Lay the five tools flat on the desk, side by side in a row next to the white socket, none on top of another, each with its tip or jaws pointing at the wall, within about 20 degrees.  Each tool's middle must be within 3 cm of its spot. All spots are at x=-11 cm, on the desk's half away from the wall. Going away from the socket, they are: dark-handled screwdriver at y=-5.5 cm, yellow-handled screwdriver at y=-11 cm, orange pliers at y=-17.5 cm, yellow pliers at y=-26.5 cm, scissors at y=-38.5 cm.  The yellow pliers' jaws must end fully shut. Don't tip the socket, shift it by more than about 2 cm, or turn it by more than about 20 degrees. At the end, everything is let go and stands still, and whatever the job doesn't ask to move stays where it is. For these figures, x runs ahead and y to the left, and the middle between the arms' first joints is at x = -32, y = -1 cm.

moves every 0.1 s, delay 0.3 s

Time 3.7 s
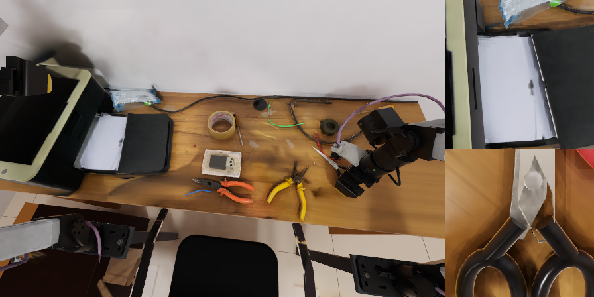C564 R586639288501600497577501564086 L395563320505587549599502486095

R499505505502502501500
R499505505502502501500
R499505505502502501500
R499505505502502501500
R499505505502502501500
R499505505502502501460
R499505505502502501460
R498504504501502501460
R499504502501502501460
R499504501500502501460
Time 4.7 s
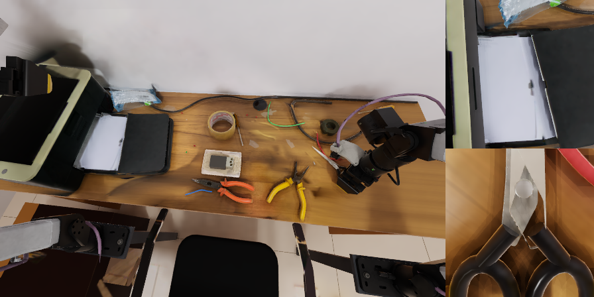C564 R586640289501600499577500564066 L395563320505587549599502486095

R499504501500502501460
R499485501
R499466501
R499455503
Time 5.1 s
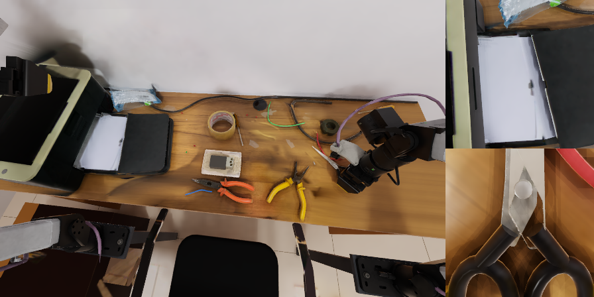C564 R586640289501600499577500564063 L395563320505587549599502486095

R498447505503502501490
R499460504503502501490
R499475500
R500487498
R499489501
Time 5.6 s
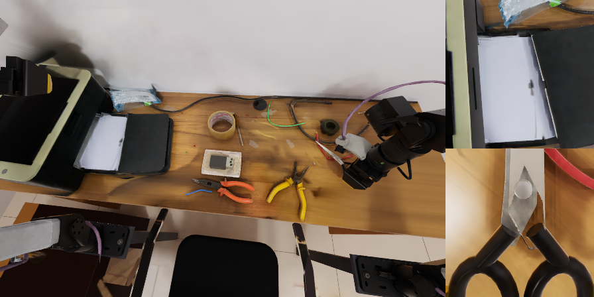C564 R586630290501600499577500563063 L395563320505587549599502486095

R499489504503501501490
R498489506504501501490
R498490506504501501490
R498491506504501501490
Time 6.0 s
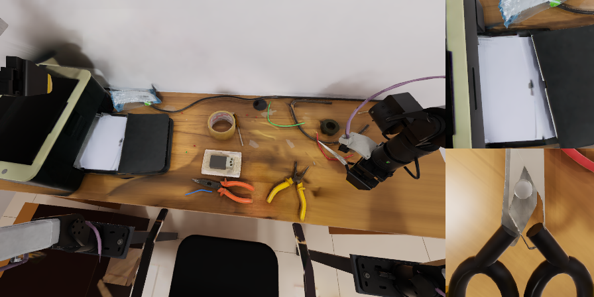C564 R586628288502600497578501563063 L395563320505587549599502486095

R499494504
R499498501
hold
hold
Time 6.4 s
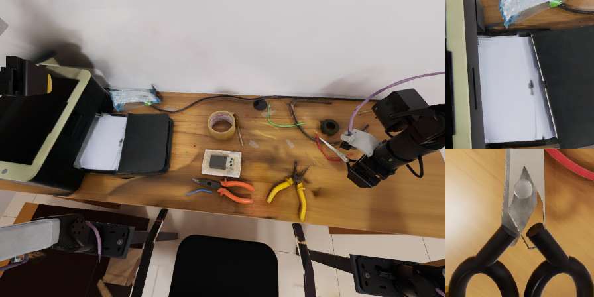C564 R586626290501600500578499562063 L395563320505587549599502486095

hold
R502501491500507501490
R505501483500515501490
R508501474499521500490
R510503470499525500490
R510505470498527500490
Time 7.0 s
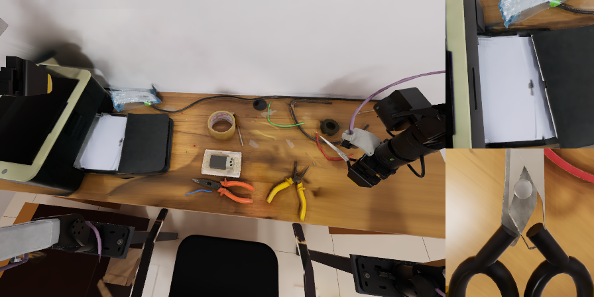C564 R585625289500600501580499560063 L395563320505587549599502486095

R512506469497528500490
R512507470497529500490
R512507470497529500490
R512510469497529500490
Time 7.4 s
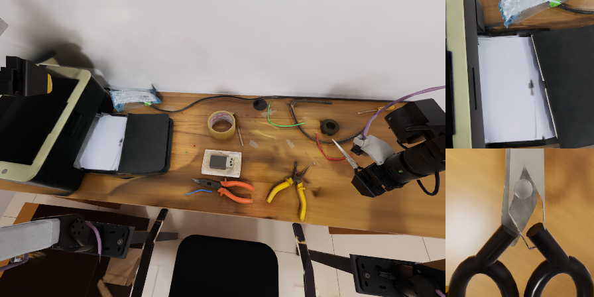C564 R587624282500600503591499542063 L395563320505587549599502486095

R512511470497529499490
R511516472497529499490
R510520475497529499490
R508531483498521499490
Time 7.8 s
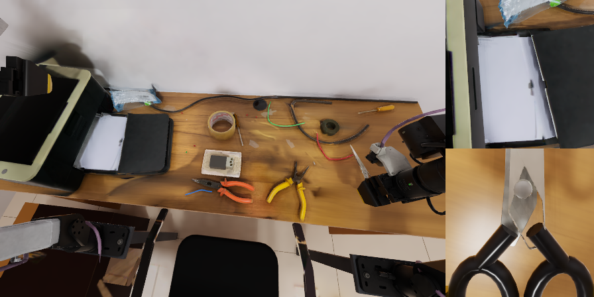C564 R590625273499600503599500516063 L395563320505587549599502486095

R506541492499513499490
R504540500500507499490
R503536505501504499490
R503522508503503499490
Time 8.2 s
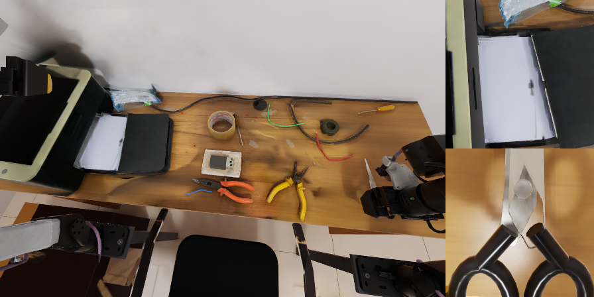C564 R592630265500600499600500493063 L395563320505587549599502486095

R503512508504502499490
R504506505503502499515
R504506501501502499515
R504506499500502499514
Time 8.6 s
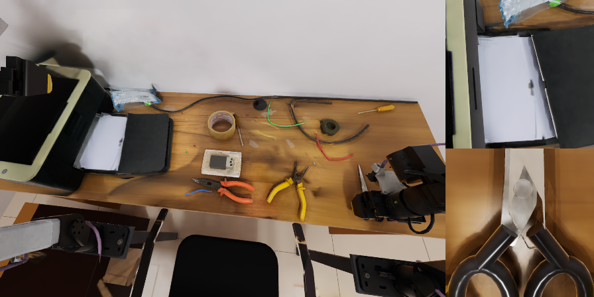C564 R592639265500600498599500490063 L395563320505587549599502486095

R504506497
R504506497
R504505496
R503493497
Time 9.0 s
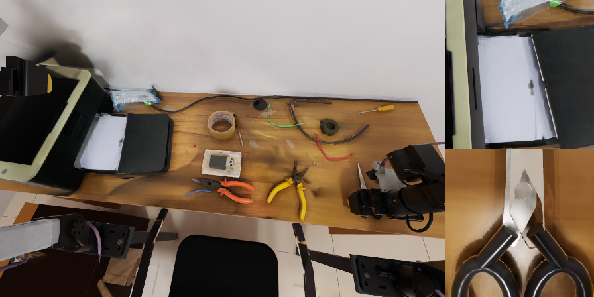C564 R591639267500600501599501489077 L395563320505587549599502486095

R502481496
R502465497
R501452500
R501458499498500499517
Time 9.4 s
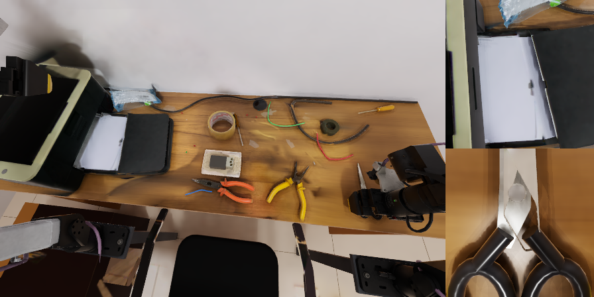C564 R592639266499600501599501488077 L395563320505587549599502486095

R502471493496500499517
R502486488494500499510
R502493489495500499500
R502494495
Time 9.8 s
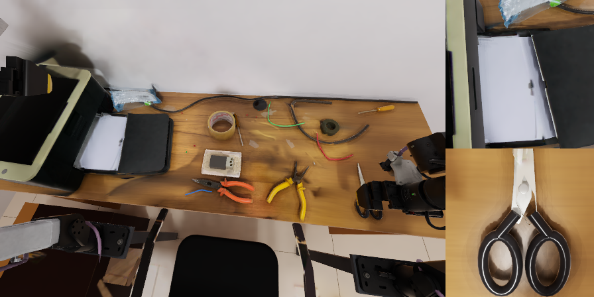C564 R592627269499600505599502488088 L395563320505587549599502486095

R501494500
R501494501
R501494502
R501495502
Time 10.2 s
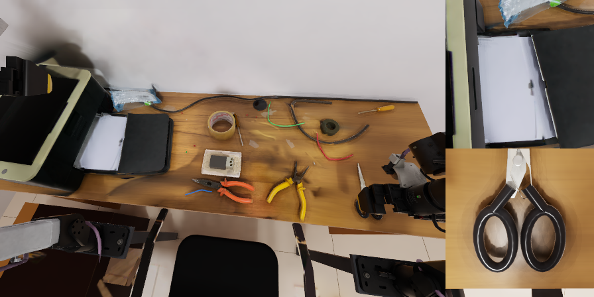C564 R592626266499600500599501488093 L395563320505587549599502486095

R501497501
hold
hold
hold
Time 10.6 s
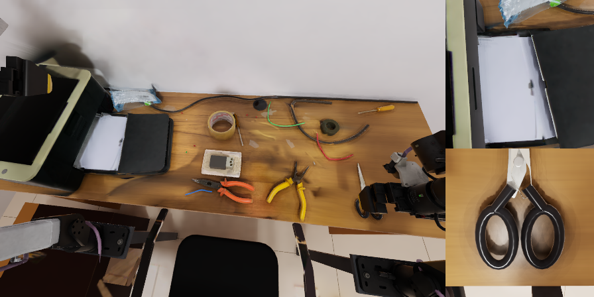C564 R592624266499600500599501488093 L395563320505587549599502486095

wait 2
R499499502
R494498506500501500500
R488496512500504500500
R479495518499506500500
R470496522499509500500
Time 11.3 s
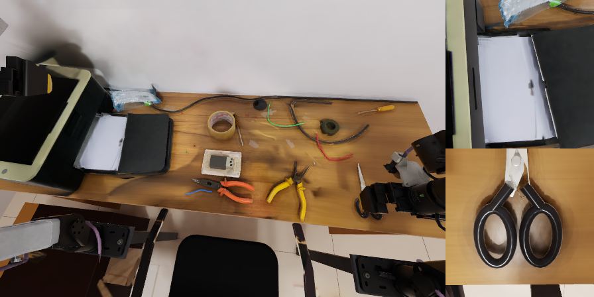C564 R592624266500600500599500487093 L395563320505587549599502486095

R462497524499512500500
R455498525499515500500
R448500525500517500500
R442502522500519500500
